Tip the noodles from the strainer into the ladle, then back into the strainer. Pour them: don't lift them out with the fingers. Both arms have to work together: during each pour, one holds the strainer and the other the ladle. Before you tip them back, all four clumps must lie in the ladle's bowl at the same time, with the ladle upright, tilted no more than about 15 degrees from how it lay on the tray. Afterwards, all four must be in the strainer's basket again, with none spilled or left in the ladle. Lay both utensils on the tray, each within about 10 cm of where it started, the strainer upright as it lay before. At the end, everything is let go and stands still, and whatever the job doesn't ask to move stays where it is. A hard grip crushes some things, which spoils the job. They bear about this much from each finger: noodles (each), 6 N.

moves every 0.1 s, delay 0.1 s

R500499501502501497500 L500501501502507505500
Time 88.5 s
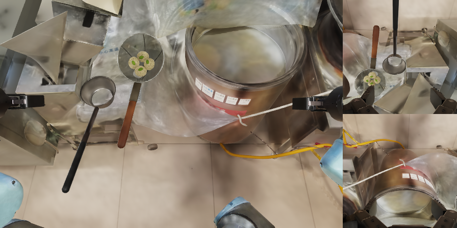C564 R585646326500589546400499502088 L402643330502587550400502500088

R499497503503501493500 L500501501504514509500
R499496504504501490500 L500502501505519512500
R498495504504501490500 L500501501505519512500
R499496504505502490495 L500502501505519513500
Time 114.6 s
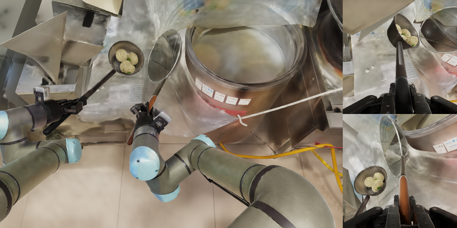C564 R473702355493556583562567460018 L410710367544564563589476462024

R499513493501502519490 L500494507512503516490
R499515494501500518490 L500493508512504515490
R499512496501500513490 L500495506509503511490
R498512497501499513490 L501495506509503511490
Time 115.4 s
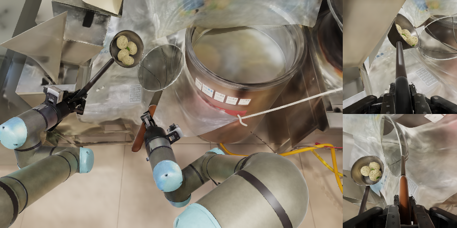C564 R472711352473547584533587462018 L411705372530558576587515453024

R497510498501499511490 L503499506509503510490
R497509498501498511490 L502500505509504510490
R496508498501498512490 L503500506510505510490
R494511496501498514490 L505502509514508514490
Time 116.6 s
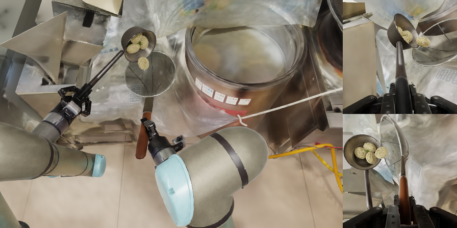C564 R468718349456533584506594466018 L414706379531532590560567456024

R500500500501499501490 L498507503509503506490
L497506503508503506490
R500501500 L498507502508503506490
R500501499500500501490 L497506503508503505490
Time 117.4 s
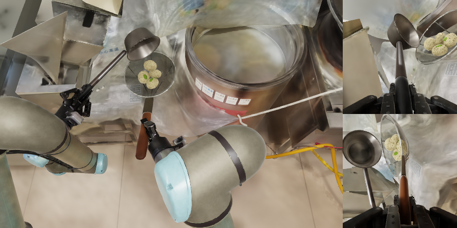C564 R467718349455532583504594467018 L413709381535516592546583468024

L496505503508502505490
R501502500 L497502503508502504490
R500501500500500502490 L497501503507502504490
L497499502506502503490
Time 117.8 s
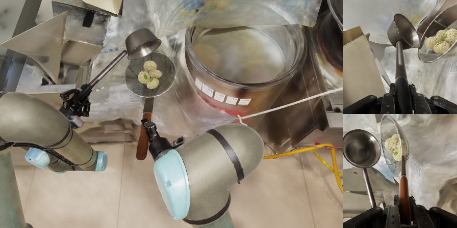C564 R468719349455531584504594467018 L412710382537510592541588475024

R500501500 L497500501503501502490
L498499501
L498499501
L498498501501500501490
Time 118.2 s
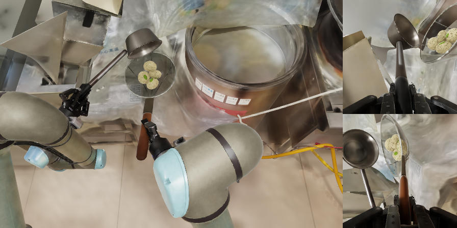C564 R468719349454530584502595467018 L411709382539507592538590478024

L498498500
R500501500 L498498500
L498500500
L498499501
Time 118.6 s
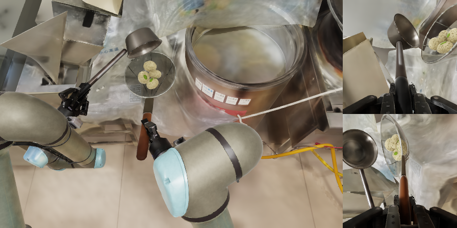C564 R468719349454530584502595467018 L411708382539506592537590479024

L498499501501500500490
L499498501
R501500500501500501490 L498498500
L499500500500500501490
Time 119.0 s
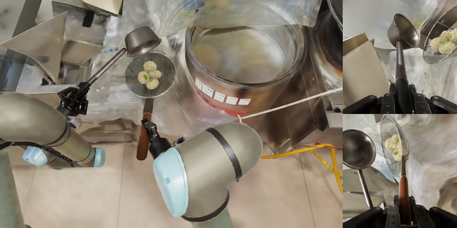C564 R468719349454530584502595468018 L411707383539504592537591480024

hold
hold
L498501501
L498501501
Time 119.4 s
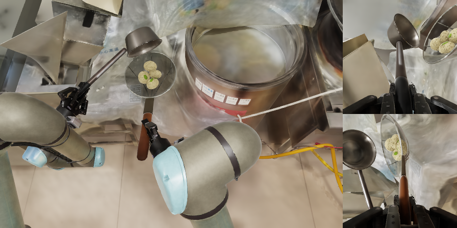C564 R468719349454529584502595468018 L411707383539504592536591480024

hold
hold
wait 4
R499503504501500500490 L501495496495498497490
R499505508502501499490 L501491493490496494490
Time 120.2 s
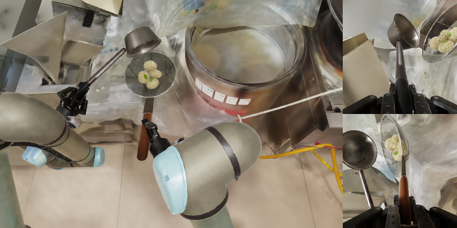C564 R468719349454528584501595469018 L410707383539505592537591479024

R499506509 L502490492489496494490
R500507509502501499490 L501491492489495494490
R499508510502501500490 L502491490488495493490
R499508510 L502491489489495493490
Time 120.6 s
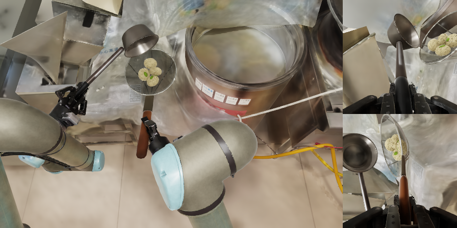C564 R467721352455527585502596471018 L411703380534515593545584470024

R499507510502501499490 L502492489489496493490
R498508510503501499490 L501493488488495492490
R499508510503501499490 L501493489489495492490
R498508510502501499490 L501495488489495492490
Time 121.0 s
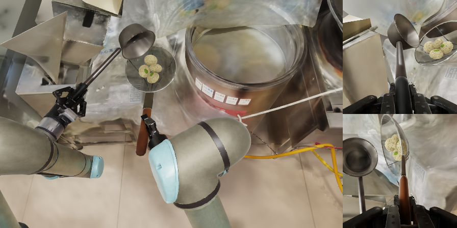C564 R467723356457523587502597475018 L411700375530527592556573461024

R498508510502501499490 L502496487488495492490
R498508510 L501496487489496492490
R497509509503501499490 L501496487489496492490
R497509509503501499490 L501498486488496491490
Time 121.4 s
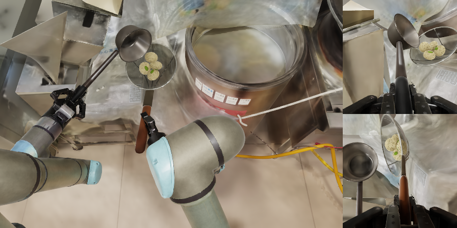C564 R466725359457522588502597477018 L412699372528535589564562455024

R497509509503501499490 L501497486489495492490
R497509509502501499490 L501499486490496492490
R496509509503501499490 L501501485490496492490
R496509510503501499490 L501501484489496491490
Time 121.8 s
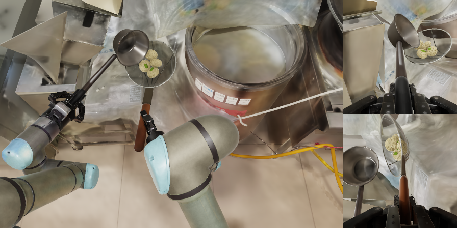C564 R464728363459518589503598481018 L412698366528545585574547451024

R496508509502501500490 L500502484490496491490
R496508508502501499490 L500503484491496492490
R496508508502501499490 L499505483491496492490
R497507506 L499504486493497494490
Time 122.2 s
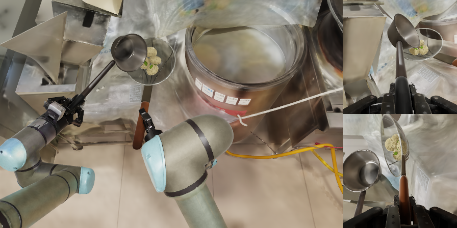C564 R463730366460515591503599485018 L412699360528552580581533451024

R497506506502501500490 L499505487493497493490
R497507505 L499506486493497493490
R496508506502501499490 L499507484492496492490
R497508506502501499490 L499506484492496493490
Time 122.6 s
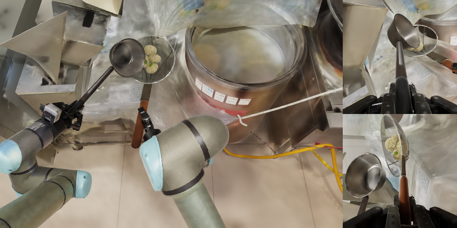C564 R462732369461513591503599487018 L411701356530557577585521452024

R496508506 L499507484493496493490
R496507506502501500490 L498507484493496493490
R496507506502501499490 L498508484493496492490
R496508506 L498507485493496492490
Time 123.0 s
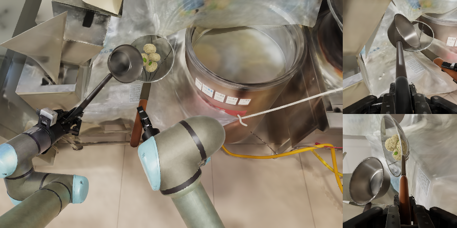C564 R460734371462510592503599490018 L411703350531561573589509455024

R496508506502501499490 L499509485493496492490
R495508506502501499490 L499509485493496492490
R495508506503501499490 L499510484493496491490
R496507505 L499508486494496492490
